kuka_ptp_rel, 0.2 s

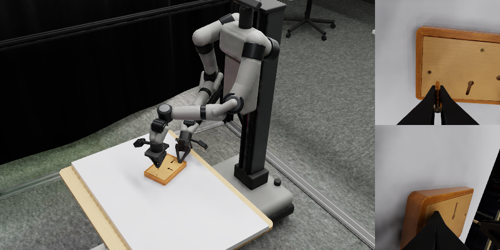R joints 24 21 -33 -114 -97 -7 -30, 382 70 29, 61 51 -60, 46 39 80, 0. L joints -30 9 -43 -77 -48 66 -78, 506 81 69, -1 0 -100, -90 -44 1, 6. Camera 1241 1370 1292, -47 -68 -56, -82 57 0

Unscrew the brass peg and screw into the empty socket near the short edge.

R: PTP_REL {A1 -0.08, A2 0.13, A3 -0.05, A4 -0.11, A5 0.09, A6 -0.20, A7 -0.07}
L: PTP_REL {A1 -0.01, A2 0.01, A3 0.06, A4 -0.02, A5 -0.01, A6 0.00, A7 -0.01}
L: GRIP(0.0)
